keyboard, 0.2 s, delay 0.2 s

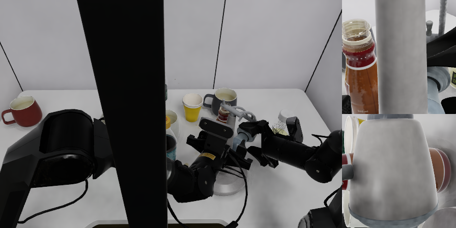R 223 551 517, -52 41 75, 37 90 -23, 81. L 149 502 468, 49 27 83, 86 1 -51, 70. Camera 653, 0 66 75, 100 0 0

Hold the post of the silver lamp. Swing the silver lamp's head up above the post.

R> f2 x40 L> x57
